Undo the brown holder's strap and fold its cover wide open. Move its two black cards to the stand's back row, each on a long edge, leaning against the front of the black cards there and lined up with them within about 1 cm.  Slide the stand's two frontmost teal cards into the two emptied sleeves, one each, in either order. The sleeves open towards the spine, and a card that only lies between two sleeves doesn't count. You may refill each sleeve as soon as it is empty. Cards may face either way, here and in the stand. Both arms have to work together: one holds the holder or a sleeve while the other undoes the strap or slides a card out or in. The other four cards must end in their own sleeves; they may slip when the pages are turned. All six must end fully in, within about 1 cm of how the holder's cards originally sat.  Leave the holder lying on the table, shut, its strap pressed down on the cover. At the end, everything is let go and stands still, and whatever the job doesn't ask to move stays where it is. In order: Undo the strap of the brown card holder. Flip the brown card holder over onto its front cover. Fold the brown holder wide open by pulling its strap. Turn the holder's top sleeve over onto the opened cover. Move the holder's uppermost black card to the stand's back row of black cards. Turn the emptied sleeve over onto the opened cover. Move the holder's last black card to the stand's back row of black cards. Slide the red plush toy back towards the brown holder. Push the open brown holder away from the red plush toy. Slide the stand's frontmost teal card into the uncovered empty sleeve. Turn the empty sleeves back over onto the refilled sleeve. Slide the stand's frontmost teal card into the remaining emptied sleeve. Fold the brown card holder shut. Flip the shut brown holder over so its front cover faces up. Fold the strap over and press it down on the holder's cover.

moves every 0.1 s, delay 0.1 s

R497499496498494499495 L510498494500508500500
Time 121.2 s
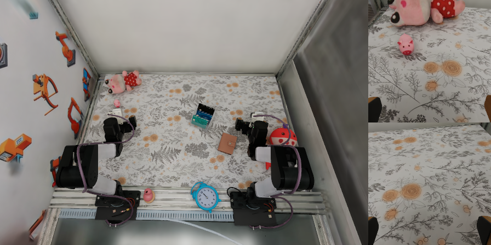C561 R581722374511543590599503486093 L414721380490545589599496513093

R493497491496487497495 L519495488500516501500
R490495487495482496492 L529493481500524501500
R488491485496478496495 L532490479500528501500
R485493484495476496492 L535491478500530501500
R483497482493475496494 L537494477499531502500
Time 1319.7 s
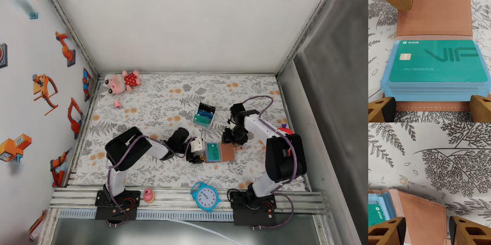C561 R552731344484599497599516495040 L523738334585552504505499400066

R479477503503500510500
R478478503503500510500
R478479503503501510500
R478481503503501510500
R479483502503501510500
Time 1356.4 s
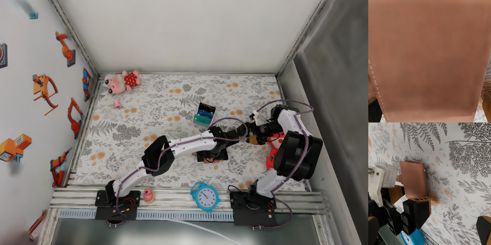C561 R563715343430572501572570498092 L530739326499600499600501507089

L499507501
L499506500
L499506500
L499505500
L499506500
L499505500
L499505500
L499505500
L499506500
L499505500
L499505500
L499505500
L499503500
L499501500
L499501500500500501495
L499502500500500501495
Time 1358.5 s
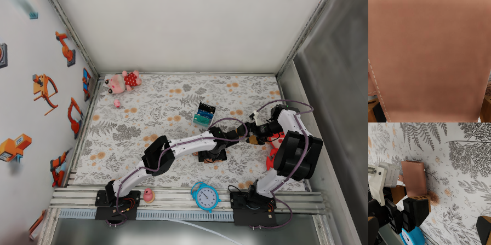C561 R563715343430572501572570498092 L530740326500600499600500507078

L499502500500500501495
L499501500500500501495
L499502500500500501506
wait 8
L500498500500500496500
L501496500500500492500
L500492500501500487500
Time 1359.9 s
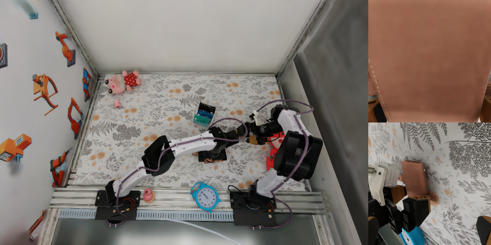C561 R563715343430572501572570498092 L530740326501600500600499507077

L500489500501500482500
L500484499501501478500
L501479498500501474500
L506481502500502478500
L509482505500502483500
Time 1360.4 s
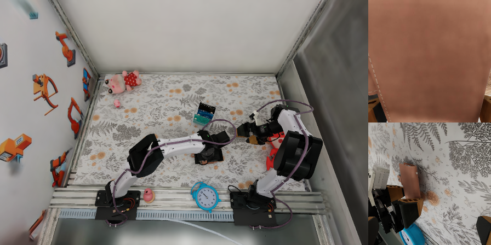C561 R563715343430572501572570498092 L526738324519598501598481508078

L512484506501502488500
L511485505501502490500
L511485505501502490500
L511485505502502490500
L511485505502502490500
L511485505501502490500
L511485505502502490500
L511485505502502490500
L511485505502503490500
L511485505502502490500
L511485505502502490500
L510479505502502487500
L510474505502502485500
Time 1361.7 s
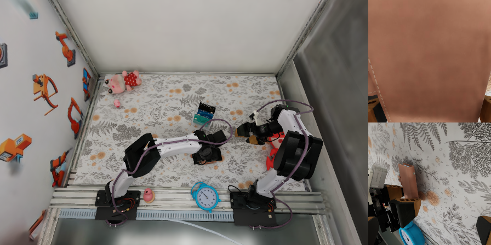C561 R563715343430572501572570498092 L526737324521598500597479509078

L510468505502502483500
L510464505502503482500
L507460506503503479500
L505456507504503476500
L505453509505503474500
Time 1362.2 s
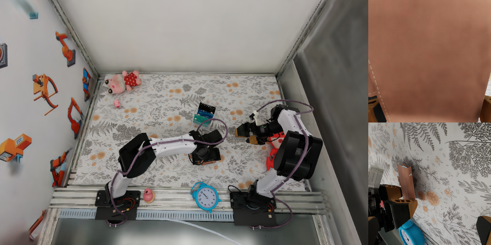C561 R563715343430572501572570498092 L524735323530595498595470510078

L508451511506503472500
L509452512507503471500
L509452511507503471500
L509452511507503471500
L510450511508504470500
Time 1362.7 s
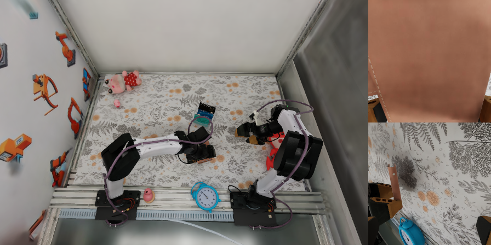C561 R563715343430572501571570498092 L521729324547588499588453512078

L507450512509504469500
L503450512509505467500
L501450512509505466500
L501448512510506465500
L502446512511507464500
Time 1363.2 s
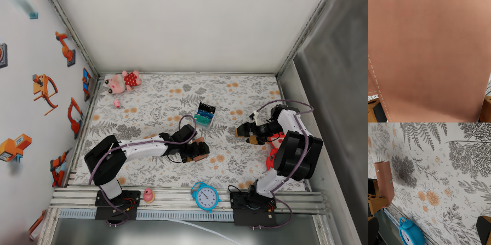C561 R563715343430572501572570498092 L515725326565576499575436515078

L501445511512507464500
R487495503500500503500 L500444511513507464500
R475489506500500506500 L499443510514507464500
R465484509500500508500 L498441509514507463500
R459480511501500509500 L497440508514507463500
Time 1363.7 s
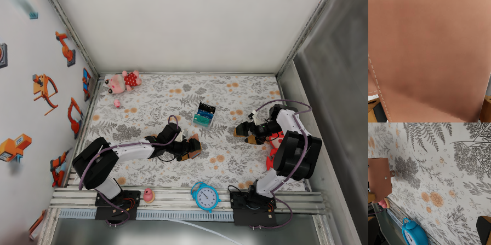C561 R558714344428569499569572497092 L509721329582557499556419515078

R458477513502501510500 L498442507514507466500
R459474516503502510500 L499444506515506468500
R463479514503502511500 L499447504515506470500
R467484511503502512500 L497452503514506472500
R470489508503502513500 L495456503513505474500
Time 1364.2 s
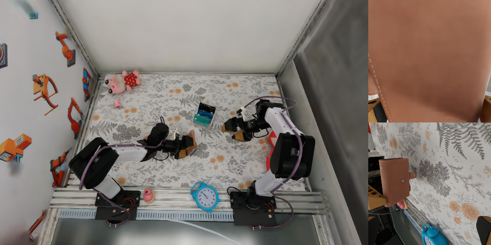C561 R543708347420561499561580496092 L506715331594535500535407514078

R472492505502501513500 L495460503513505476500
R477494502502501511500 L496464501513505480500
R480495502502501510500 L496464500513505481500
R482495501502500508500 L496464499513504482500
R483495501503500508500 L495468499512504484500
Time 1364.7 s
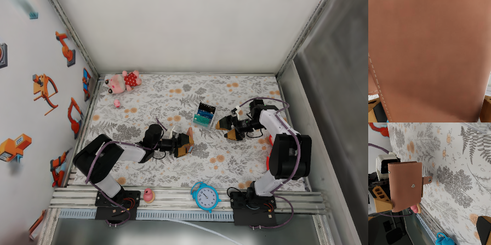C561 R536708348414551501551586495092 L504712333598521499521403513078

R484495501503499507500 L494469498512504485500
R486495500503500506500 L495470498513504486500
R489495500503499505500 L492470498513503485500
R492496500503499504500 L491471498512503483500
R494496500503499503500 L490471498512503484500
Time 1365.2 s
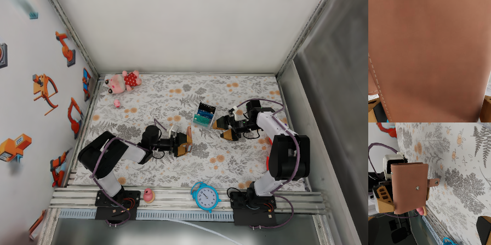C561 R533707349412547502547588495092 L503711334599513500513402514078

R495497499502499502500 L493470497513503486500
R495497498 L495467496514503488500
R495497498 L496468495514503490500
R495497498502499502500 L495473495513503492500
R495498498502498502500 L495475495512503492500
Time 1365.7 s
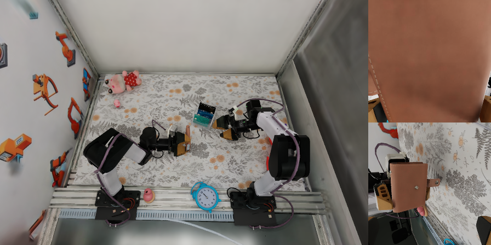C561 R533707349411546502546589495092 L502709334600508499508401514078

R495498498502498502500 L495476495512503492500
R495498498502498501500 L495476496512502492500
R495498498502498501500 L495477496512502493500
R495498498502498501500 L495478496512502493500
R495498498502498501500 L495479496512502494500
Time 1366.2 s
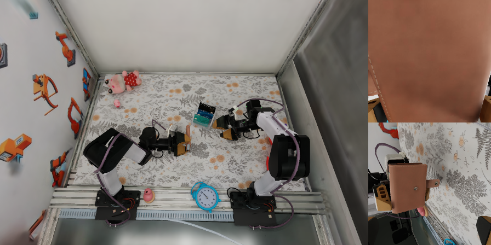C561 R533707349411546502546589495092 L502709334600507499507401513078

R496498498502499501500 L495479496512502494500
R496498498 L495479496512502494500
R498498499 L495479496512502493500
R498498499 L495479496512502493500
R499498499 L496479497511502494500
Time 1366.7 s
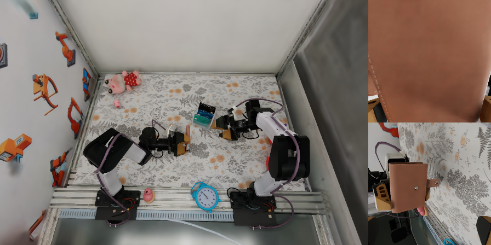C561 R532707349411546502546589496092 L502708334600506499506401512078

R499499499 L497480497511502494500
R499499499 L497481497510501495500
R499499499 L497481498510501495500
R499499499 L497481498510501495500
R499499499 L497481498510501495500
R499499499 L497481498510501495500
L497481498510501495500
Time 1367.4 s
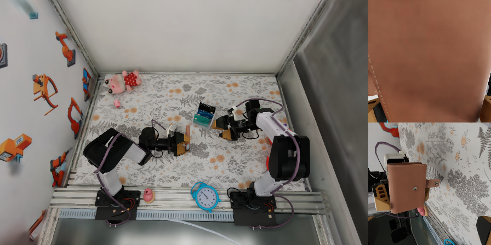C561 R532707349411546502546589497092 L502708334600506498506401512078

L497482498510501495500
L498484498509501495500
L499490498506501497500
L499494498504500498500
L499496499503500499500
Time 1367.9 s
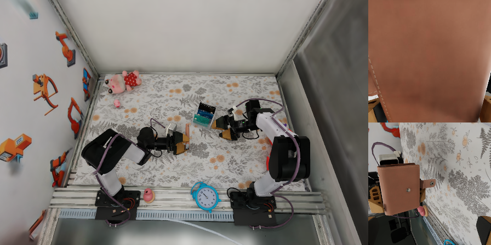C561 R532706349411545502545589497092 L501704333600502497503400505078

L499496499
L500495500
L500495500
L500496500
L500496500
L500496500
L500496500
L500496500
L500496500
L500496500
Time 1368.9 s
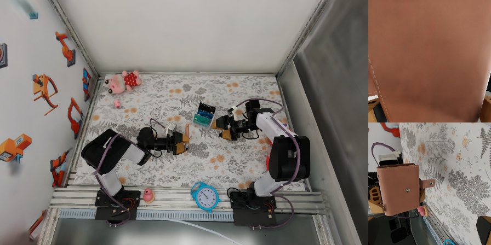C561 R532706349411545502545589497092 L501704333600502497502400504078

L500497500
hold
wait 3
R492500500500500504500
R485500501500500508500
R479500502500500512500
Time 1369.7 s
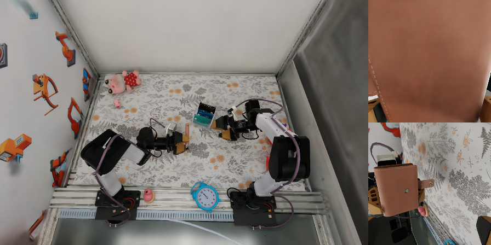C561 R530707348410543501543590496092 L501703333600502497502400503078

R477497505501500514500
R478494508503501514500
R479492509504501514500
R480491510504501514500
R481489510504501514500
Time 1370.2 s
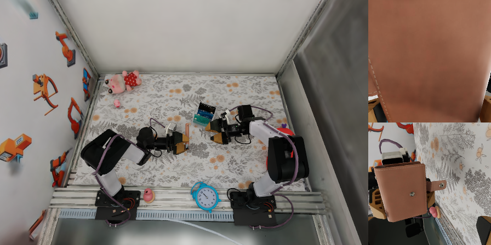C561 R521709346404529500529595493092 L501703333600502498502400503078

R483489511505501512500
R485488511505501510500
R487487512506501509500
R487489511506501508500
R488491509505501508500
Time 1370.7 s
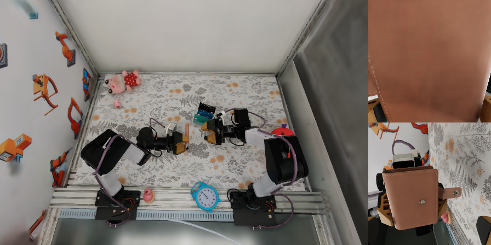C561 R515708347402518501518598494092 L501703333600502498502400503078

R488494509504501507500
R491497509503501505500
R493499510503502504500
R494500509503502504500
R493502508502502505500
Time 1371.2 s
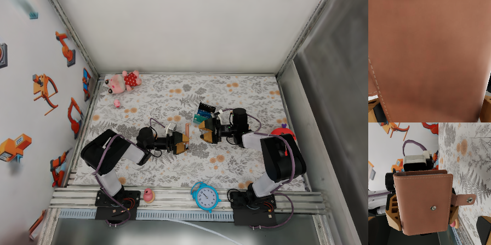C561 R512705348401512501511599496092 L501703333600502498502400503078

R493502507502502505500
R493501507502502505500
R493498508503502505500
R495499508504502504500
R497500508503502503500
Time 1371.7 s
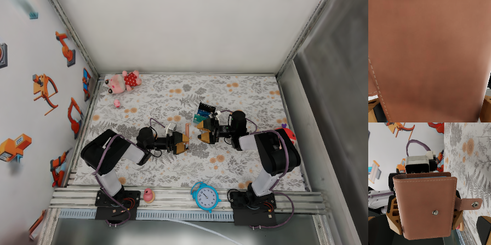C561 R509706348400506500506600495092 L501703333600502498502400503078

R499501507503503501500
R499503507502503501500
R499504506502503500500
R499504506502503500500
R499505506
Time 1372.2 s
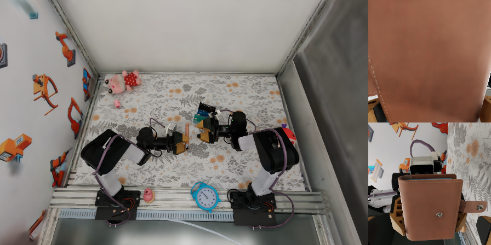C561 R509705348400505500505600496092 L501703333600502498502400503077

R500505507502503500500
R500505507502503500500
R500505507502503500500
R500505507501503500500
R500505507501503500500
R500505506
R500505506
R500505506
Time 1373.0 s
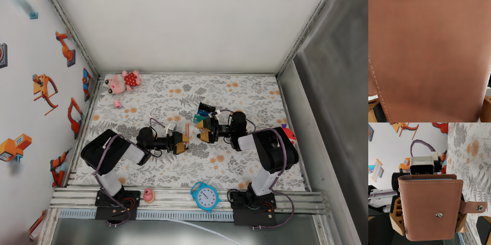C561 R509705348400504500504600497092 L501703333600502498502400503077

R500505506
R500506506
R500505506
R500505506
R500505506
R500505506
R500505506
R500505506
R500503505
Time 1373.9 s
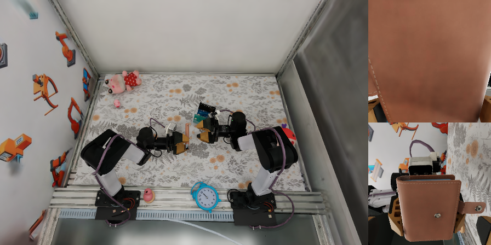C561 R509706348400505500505600497092 L501703333600502498502400503077

R500501504
R500500504
R500500504
R500500504
R500500504
R500500504
R500500504
R500500503
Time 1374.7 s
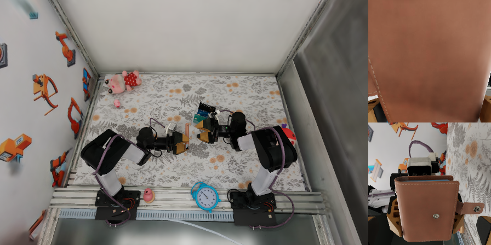C561 R509706349400505501505600497092 L501703333600502498502400503077

R500500503
hold
hold
hold
R495500501499499501500
R490499501498499502500
